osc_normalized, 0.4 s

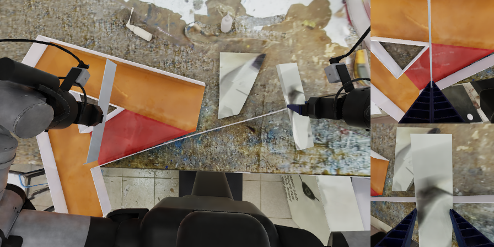R 364 -267 132, 20 42 -88, 19 -90 -39, 60. L 322 328 203, 0 -1 -100, -20 -98 1, 2. Camera 302 -1 782, 0 11 -99, 1 -99 -11

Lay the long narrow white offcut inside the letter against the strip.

[0.016, 0.285, -0.024, -0.050, -0.053, 0.221, 0.65, 0.000, 0.000, 0.000, 0.000, 0.000, 0.000, 1.00]
